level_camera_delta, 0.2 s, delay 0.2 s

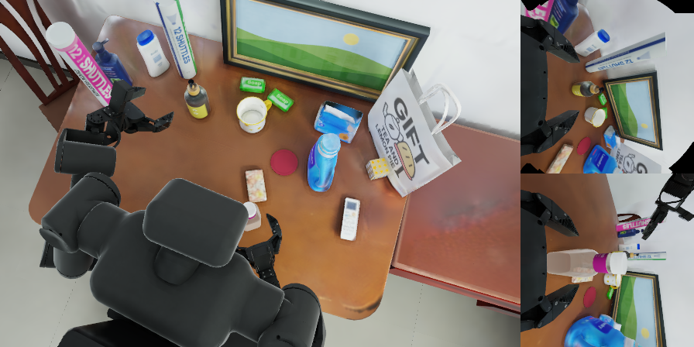R -30 1224 213, -31 35 89, 95 1 32, 108. L -278 1086 522, 53 58 62, 76 1 -65, 108. Camera 1309, 0 96 27, 100 0 0

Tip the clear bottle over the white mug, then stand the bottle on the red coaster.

R496504512500500500500
